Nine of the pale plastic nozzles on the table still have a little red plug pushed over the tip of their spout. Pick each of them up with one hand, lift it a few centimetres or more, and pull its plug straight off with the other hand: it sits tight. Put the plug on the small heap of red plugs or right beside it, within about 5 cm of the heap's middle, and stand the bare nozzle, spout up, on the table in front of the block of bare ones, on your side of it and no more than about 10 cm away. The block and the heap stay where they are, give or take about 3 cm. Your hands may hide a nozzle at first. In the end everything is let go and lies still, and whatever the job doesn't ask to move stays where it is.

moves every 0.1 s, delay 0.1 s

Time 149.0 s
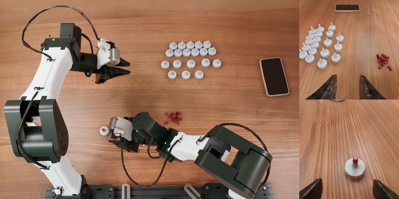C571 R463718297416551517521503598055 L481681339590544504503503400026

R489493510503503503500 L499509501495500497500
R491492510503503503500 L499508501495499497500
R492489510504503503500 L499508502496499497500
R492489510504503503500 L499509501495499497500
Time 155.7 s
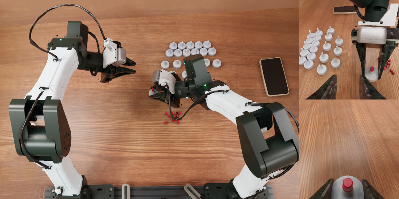C571 R500707332415552510516507598032 L488681339590544501498506400026

R525484516507491506490 L529515502493503498500
R519488512507492506490 L521517503492501499500
R513491510506492506490 L514522502491501499500
R509494509505493505490 L511525501491501500500
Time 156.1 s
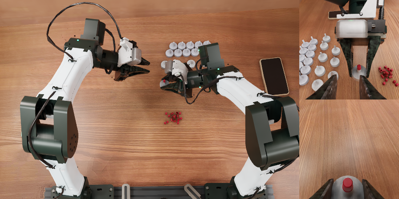C571 R508705338414551507511505599032 L498683339590543497494505400026

R508496508505494505490 L509527501492501500500
R507496507504495505490 L508525500494501500500
R504494503503496505490 L504521499494500500500
R500495501503497505490 L502521499493500500500
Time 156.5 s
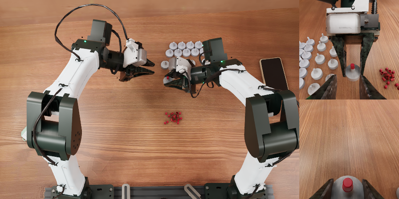C571 R510706341414551506509502600032 L500685340590543496493505400026

R496497499502497505490 L502522499493500500500
R495499499501497505490 L503523499494500500500
R494502498500498504490 L504524498493500500500
R494501498500498504490 L503523498493499500500
